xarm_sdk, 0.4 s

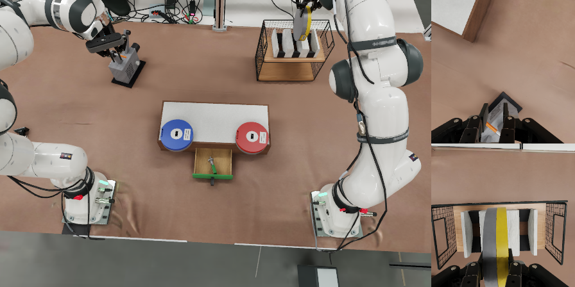R 699 -353 351, 0 -1 -100, 5 -100 1, 33. L 467 415 296, -1 0 -100, -44 90 0, 26. Camera -248 -16 1116, 40 1 -92, 5 -100 1
right.set_servo_cartesian([699.2, -353.1, 351.0, 179.3, 0.1, 2.7])
right.set_gripper_position(314)
left.set_servo_cartesian([467.2, 414.8, 296.3, 179.9, -0.3, -153.9])
left.set_gripper_position(247)

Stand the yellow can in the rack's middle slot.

right.set_servo_cartesian([690.6, -352.6, 349.6, 179.4, 0.1, 2.7])
right.set_gripper_position(0)
left.set_gripper_position(245)
